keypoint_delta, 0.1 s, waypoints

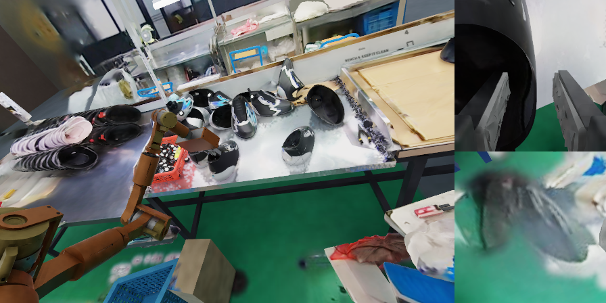R 480 959 -66, 15 95 28, 88 1 -48, 84. L -234 545 670, 35 91 21, 87 -24 -42, 22. Base. Head 36 46. Camera 675, -21 62 75, 95 32 0

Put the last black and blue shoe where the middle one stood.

R501500499499500501499500500 L497490502504499498496501501 B500500501 E499500
